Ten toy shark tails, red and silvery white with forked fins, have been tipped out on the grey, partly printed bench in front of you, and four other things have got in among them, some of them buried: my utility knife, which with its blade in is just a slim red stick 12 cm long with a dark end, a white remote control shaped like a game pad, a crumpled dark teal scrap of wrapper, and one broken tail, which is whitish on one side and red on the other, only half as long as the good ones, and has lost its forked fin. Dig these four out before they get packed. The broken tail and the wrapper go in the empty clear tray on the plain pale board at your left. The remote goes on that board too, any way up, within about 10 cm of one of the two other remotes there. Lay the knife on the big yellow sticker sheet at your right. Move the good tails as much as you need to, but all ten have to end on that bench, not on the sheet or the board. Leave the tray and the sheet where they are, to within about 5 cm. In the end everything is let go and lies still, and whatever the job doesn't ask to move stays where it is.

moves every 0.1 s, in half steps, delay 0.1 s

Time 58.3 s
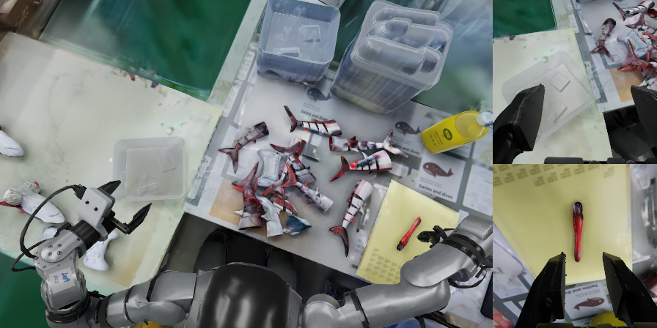C579 R613689241500600500423500564034e578632227 L442658267547558567583496445080e421655206

L502502501500500497500e500504503
L505504503501502496500e500506503
L508510506500504493500e501512506
L511512508500504490500e501514508
L514514512498506489500e501518513
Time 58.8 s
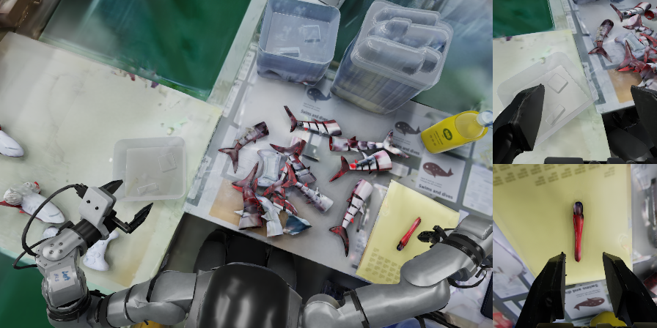C579 R613689241500600500423500564034e578632228 L443659267549556567583494444080e421657207

L518516513498508486500e501520516
L521520515499508484500e503524517
L527520517497510483500e503526520
L534522517498512482500e505528523
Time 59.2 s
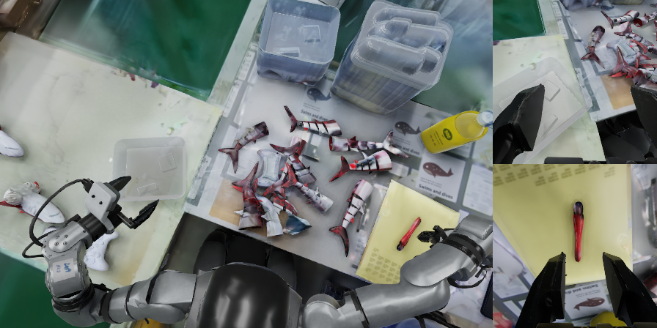C579 R613689241500600499423500564034e578632228 L447661270556552564579488440080e422661209

L542522520497516480500e505528528
L549522520498520479500e507530532
L557520521497522480500e509530536
L562520520497524480500e511530540
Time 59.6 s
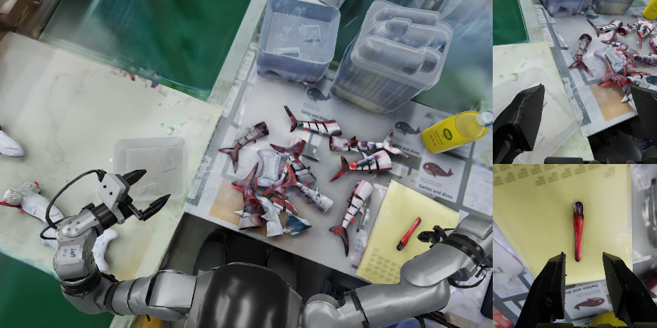C579 R613689241500600499423500564034e578632228 L453664274568544559572479434080e423666215

L570518518497526480500e513528544
L576516517497528480500e516528546
L584510513498532482500e519526550
L591508510499534484500e521522554
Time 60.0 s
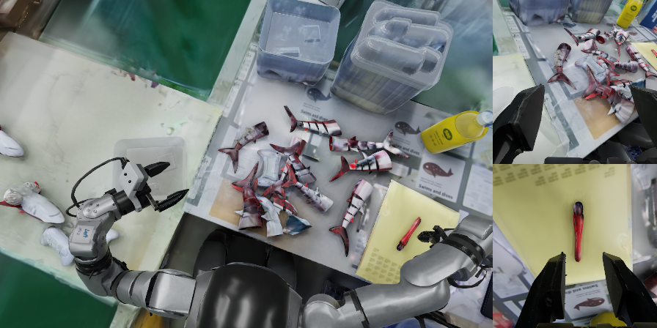C579 R613689241500600499423500564034e578632228 L465667278580535548558470424080e425671222

L597504505499538484500e523518558
L602502499499540487500e526514560
L605498491500542490500e529510562
L606496482502542494500e531506564
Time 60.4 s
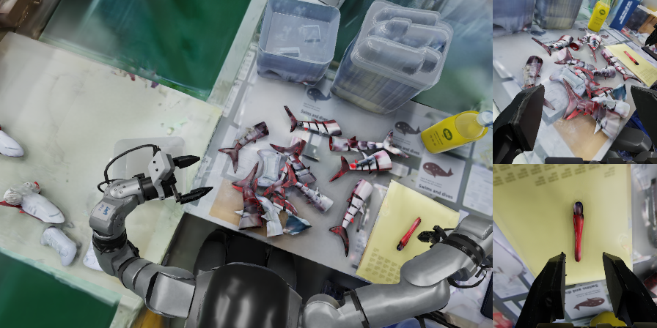C579 R613689241500600499423500564034e578632228 L481667279591527530539466414080e429674233

L606496475502544497500e534500563
L606496468503544500500e534494563
L603496463505544503500e536488563
L598498455507544505500e539482562
